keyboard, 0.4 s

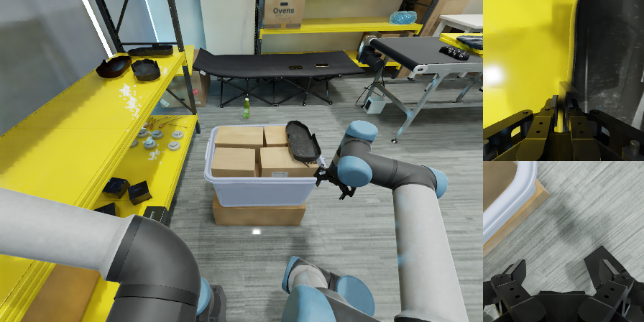R 330 632 445, -2 100 -1, 75 1 -66, 85. L -624 372 23, -22 97 5, -95 -22 21, 9. Camera 1240, -1 72 69, 100 2 0

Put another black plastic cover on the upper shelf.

L> a9 f32 s17 q3 x9
